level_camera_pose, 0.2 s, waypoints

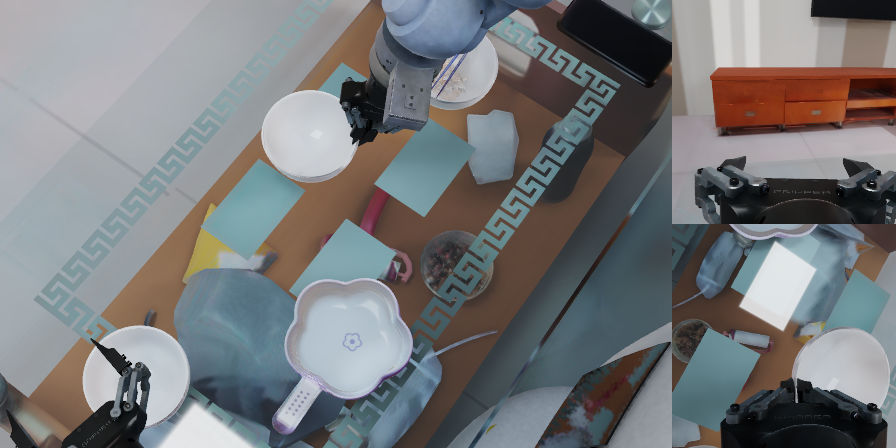R 26 1055 551, -24 97 3, -96 -24 12, 4. L -289 959 237, -66 27 70, 73 -2 69, 103. Camera 1128, 0 92 39, 100 0 0
R506764388476597503404476512004 L428740309434527570573498569103

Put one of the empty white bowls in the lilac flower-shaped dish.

R507758388476597503404476512000
